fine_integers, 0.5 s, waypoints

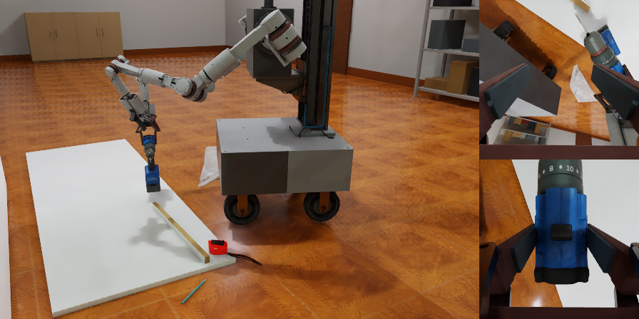R 617 -100 323, -4 18 -98, 99 11 -2, 56. L 581 73 441, -42 -32 -85, 78 -61 -16, 73. Base. Camera 352 1911 960, -8 -94 -34, -100 9 0
61744,-10003,32327,-19874,-22264,-1667,5601,58105,7289,44128,26066,13469,-8180,7272,0,0,0

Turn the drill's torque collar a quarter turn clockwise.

63170,-12800,30588,-16742,-23991,-1757,1427,58103,7284,44131,26040,13589,-8214,7357,1,0,1
